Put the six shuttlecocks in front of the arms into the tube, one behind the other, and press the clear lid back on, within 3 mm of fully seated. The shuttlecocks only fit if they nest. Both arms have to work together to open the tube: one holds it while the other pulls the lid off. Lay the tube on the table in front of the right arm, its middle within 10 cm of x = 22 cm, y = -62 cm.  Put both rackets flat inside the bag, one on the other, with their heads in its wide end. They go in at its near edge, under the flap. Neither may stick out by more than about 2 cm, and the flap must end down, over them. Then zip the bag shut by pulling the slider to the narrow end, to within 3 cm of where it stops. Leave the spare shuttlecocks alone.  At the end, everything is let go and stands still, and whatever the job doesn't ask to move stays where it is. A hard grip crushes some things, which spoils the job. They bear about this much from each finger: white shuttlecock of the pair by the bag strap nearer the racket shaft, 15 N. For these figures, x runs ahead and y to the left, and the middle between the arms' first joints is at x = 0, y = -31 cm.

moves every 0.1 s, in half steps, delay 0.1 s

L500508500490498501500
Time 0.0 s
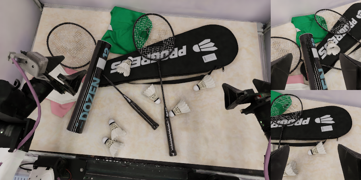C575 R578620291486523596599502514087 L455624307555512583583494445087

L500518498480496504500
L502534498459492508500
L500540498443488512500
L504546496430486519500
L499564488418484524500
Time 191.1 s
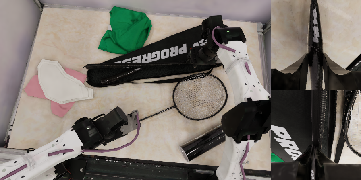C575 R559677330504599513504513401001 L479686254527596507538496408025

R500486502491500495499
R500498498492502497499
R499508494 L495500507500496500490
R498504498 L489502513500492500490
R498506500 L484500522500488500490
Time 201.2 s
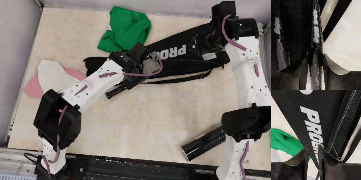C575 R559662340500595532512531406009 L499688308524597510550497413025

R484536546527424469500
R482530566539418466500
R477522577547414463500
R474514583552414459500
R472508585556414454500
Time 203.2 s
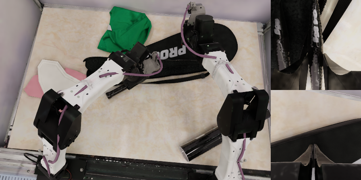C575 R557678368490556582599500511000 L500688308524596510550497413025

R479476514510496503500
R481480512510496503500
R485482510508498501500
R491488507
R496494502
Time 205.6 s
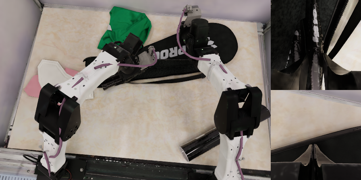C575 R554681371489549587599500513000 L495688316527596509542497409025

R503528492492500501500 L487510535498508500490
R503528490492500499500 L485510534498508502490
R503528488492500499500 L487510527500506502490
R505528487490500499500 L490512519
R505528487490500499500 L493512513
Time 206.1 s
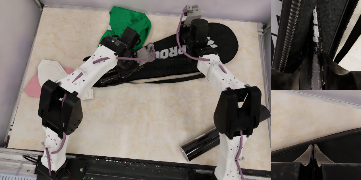C575 R554681372488547587599500513000 L494687320528596507538496408025

R503526488490500499500 L493512513
R505526487490500499500 L493512513
R505526487490500499500 L495512513
R505526487490500499500 L495512511500500502514
R503524488492500499500 L495512511500498502509
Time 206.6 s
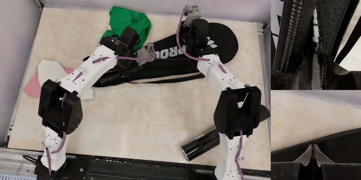C575 R554681372488547587599500513000 L494687321528596507537496407025

R503524488492500499500 L495510509500500502508
R501524490492500499500 L493510513
R503522490492500499500 L493510513504498504500
R501520490492500499500 L493510511
R501502490494500499500 L495510511
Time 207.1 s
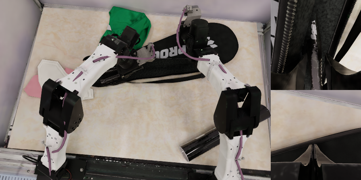C575 R554681372488547587599500513000 L494687320529596505536494407033

R501484490494500499500 L495510511
R501456490494500499500 L495510511
R503430490494500499500 L497510508
R503414490 L497510508
R503398494 L497510508
R500384498 L497510508
R499374506510500501500 L497510508
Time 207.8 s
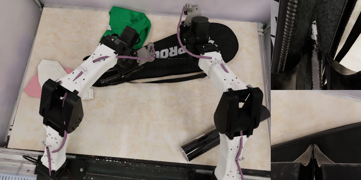C575 R554682369489556582599500513000 L494687321529596505536495407032

R497366512516500502500 L497510506
R498360518522500504500 L497508506
R499360526529500505500 L495510507
R497360530531500505500 L495510507
R495360533533500505500 L497508506
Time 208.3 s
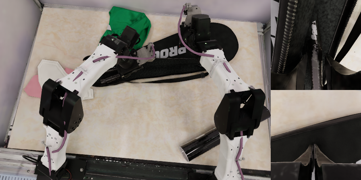C575 R555682366490563577599500513000 L494687321529596505535495407032

R493360535533500505500 L497510506
R494360537535500505500 L495508507
R496360537535500507500 L497510506
R496362539537500506500 L497508506
R496360541537500506500 L495510507
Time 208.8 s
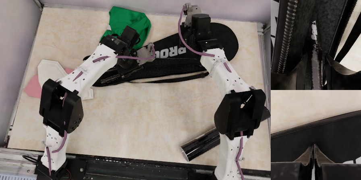C575 R555681365490565575599500513000 L494687321529596505535495407032

R494362539537500506500 L495510507
R493382535531500505500 L495508507
R494416525522500504500 L495510507
R496440520516500502500 L495510507
R497456514512500503500 L495508507
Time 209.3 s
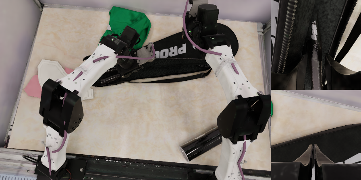C575 R554666368489556582599500513000 L494687321529596506535495407032

R497462512512500501500 L495508507
R499466512512500503500 L495510507
R497466512512500503500 L495510507
R499466514512500503500 L495508507
R497466512512500503500 L495508507
R497466512512500503500 L495510507
R497468512512500501500 L495510507
R497472512510500501500 L495510507
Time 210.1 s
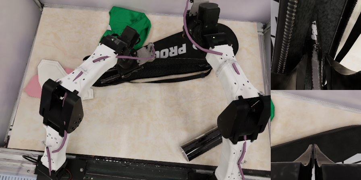C575 R554664369489555583599500513000 L494687321529596506535495407032

R499484508506500501500 L495508507
R500496504 L495510507
L495510507
R498504500 L495508507
R500504500 L495508507
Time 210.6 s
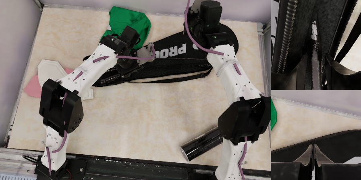C575 R554660370489551585599500513000 L494687321529596506535495407032

R500504500 L495510507
R500504500 L495510507
R498504500 L495510507
R500506500 L495510507
R500508500 L495508507
R500510498 L495510507
R500512498 L495510507
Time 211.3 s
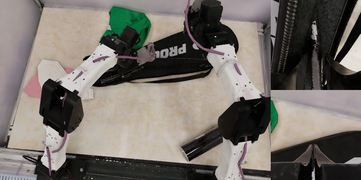C575 R554659370489550586599500513000 L494687321529596506535495407032

R500512498 L495510507
R512512483 L496490504
R523512468496502498500 L496470502
R546514439496506498500 L498432498
R563496423500508500500 L499398490
R578476418506510499500 L491370487500498498500
R583460423512510501500 L482360476500500496500
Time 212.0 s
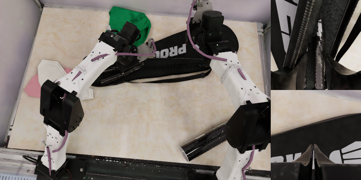C575 R559666359491557581599500511000 L494681324529595509537498407032

R581464426512508501500 L438384464499504488486
R575480422508506499500 L403402453500508478486
R572494418506506499500 L373410450507514465478
R572500415504506498500 L368406461517518450488
R570502413502504498500 L412418505519522452485
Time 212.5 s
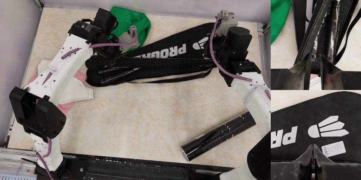C575 R575661343496555583600502504000 L476668326534593516541500409010

R572498415504504496500 L460436538514524458495
R565504423504504496500 L513474555505526469500
R559516428 L543506544496526478500
R547532443500500498500 L548534497484522483500
R537546452500500498500 L543536466483518488500
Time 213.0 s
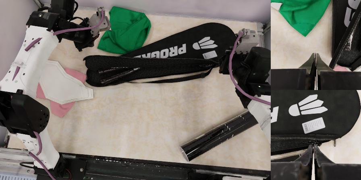C575 R589661327501554584600501498000 L461663343548583528538509408000

R525558467 L541510450485516487500
R516566478 L541494450487514487500
R507572493 L539486450487512487500
R505580506 L539486448487512487500
R503586508 L539486448485510487500
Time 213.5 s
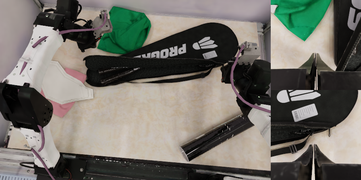C575 R593669322502554584600502497000 L461667344549583526535508407000

R500588504 L539486448485510487500
R500560500 L533484450487510489500
R500536500 L526484455487508491500
R500524496 L519482466491506495500
R499528492 L512476481
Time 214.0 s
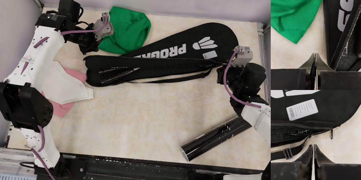C575 R593677324502553584600502497000 L464668340553583520533501406000

R499532490494498499500 L503480492
R499534488494498499500 L498488500
R499532488494498499500 L496498504
R499526488494498499500 L497506506
R499512494 L497506506
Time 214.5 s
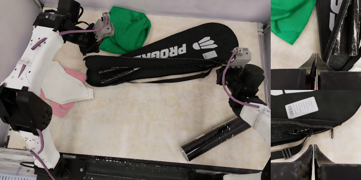C575 R593680323501554584600501498000 L466664337555582518531499405000

L497506506
R500496502 L497506506
R500496502 L497506506
R500496502 L497506506
R500496502 L497506506
R500496502 L496506504
L496506504
L498506504
L498506504
L498506504
L498506504
L498506504
L500504504
L498504504
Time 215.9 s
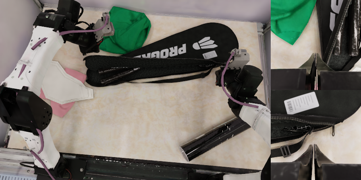C575 R593681322501555584600500499000 L466665337555582518531500405000

hold
hold
hold
hold
hold
